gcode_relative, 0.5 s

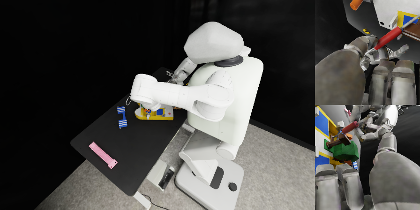R 395 -101 140, -23 97 -6, -49 -6 87, 92, tips -62 -46 199, -62 -158 197, -24 -79 96, -4 -83 91, 16 -88 80. L 373 -47 144, -27 -59 -77, 92 -40 -1, 10, tips -40 85 192, -41 102 193, -25 76 100, -5 79 94, 14 83 85. Camera -22 656 935, 36 -57 -74, -84 -54 0

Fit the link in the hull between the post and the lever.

T1 G91 G1 X-0.3 Y0.0 Z0.1 A0.0 B0.0 C0.0 S95.0
T2 G91 G1 X-13.7 Y-7.4 Z-10.4 A7.9 B-5.7 C-6.7 S0.0
